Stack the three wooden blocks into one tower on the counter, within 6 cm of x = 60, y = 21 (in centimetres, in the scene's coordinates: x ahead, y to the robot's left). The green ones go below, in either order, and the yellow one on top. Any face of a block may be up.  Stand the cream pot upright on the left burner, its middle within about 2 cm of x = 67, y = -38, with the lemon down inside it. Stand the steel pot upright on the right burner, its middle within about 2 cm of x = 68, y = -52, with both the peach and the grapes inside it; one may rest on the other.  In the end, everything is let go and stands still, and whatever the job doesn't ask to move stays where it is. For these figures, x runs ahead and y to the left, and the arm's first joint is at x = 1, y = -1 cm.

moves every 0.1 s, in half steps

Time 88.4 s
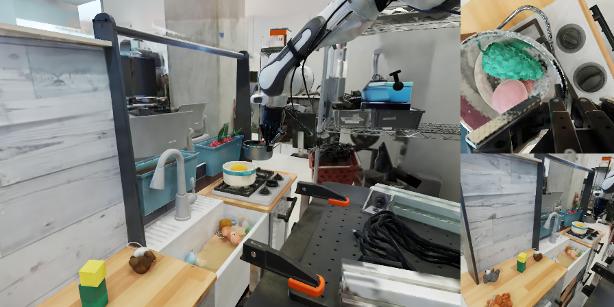C515 R538562497492599515554517417007e588448391

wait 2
R491516504
R485532506503502501494
R480554510
R475576514
R475582523
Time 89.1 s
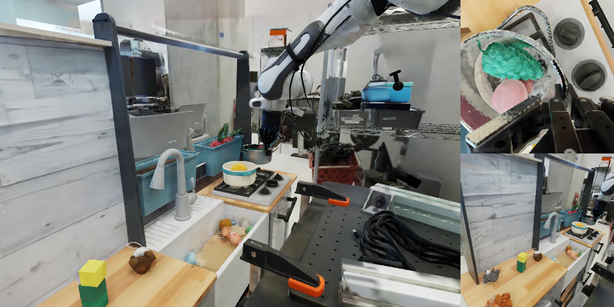C515 R537566495492599513554515417007e587450391

R475582529507504502494
R481566533507504502494
R485550532507504502494
R489532532506502500494
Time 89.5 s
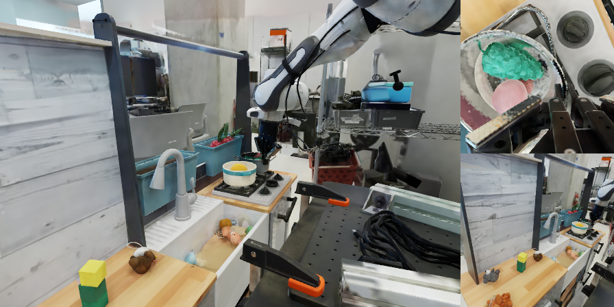C515 R535575495491599513553516417007e585458392

R492520529506502500494
R493514526506502500494
R495514521
R497514519
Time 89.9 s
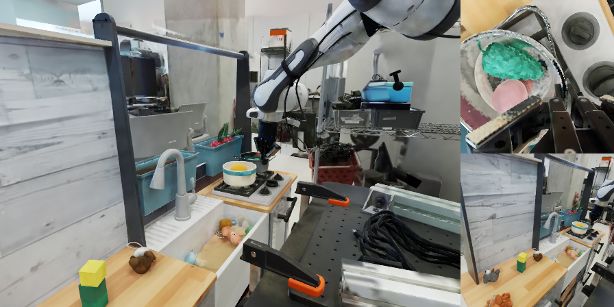C515 R534576497491599514553517417007e584460392

R496516517
R496514517
R496506517
R500500500500500500494
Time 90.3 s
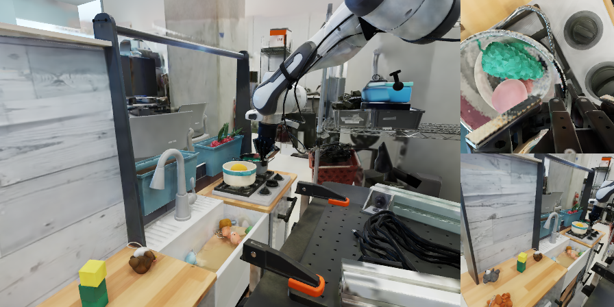C515 R534577497492599515553517417007e584462392

R500500500
hold
hold
R501500497500500500522
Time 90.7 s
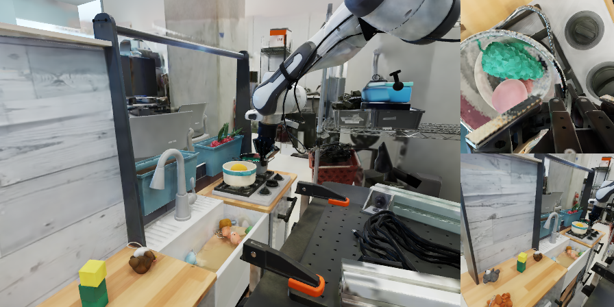C515 R533577497492599515553517417008e583462392

R501500497500500500522
R501500497500500500519
R502500499500500500509
R505472491
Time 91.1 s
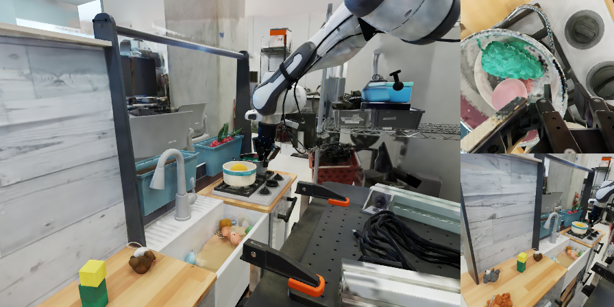C515 R533577497492599515553517417029e584461392

R509444486
R517396476500500500524
R526354468498500501524
R538330459497502499540
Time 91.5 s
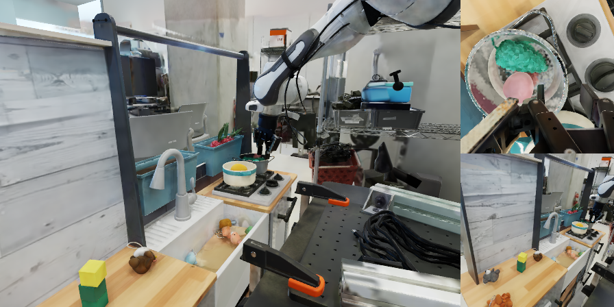C515 R534566498491598517554519418047e586452391

R545322450496502500540
R553368443495502498537
R556418439492500497527
R548468442492500497517
